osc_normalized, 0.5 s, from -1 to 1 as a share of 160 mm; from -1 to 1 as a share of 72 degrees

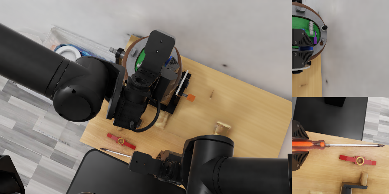R 205 -54 42, -6 19 -98, 99 17 -3, 25. L 455 44 255, 64 0 -77, -3 -100 -2, 9. Camera 211 -4 884, 21 9 -97, 42 -91 0

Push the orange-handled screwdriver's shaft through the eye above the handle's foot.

[0.200, -0.308, 0.430, -0.070, -0.043, 0.280, 1.00, 0.000, 0.000, 0.000, 0.000, 0.000, 0.000, 1.00]
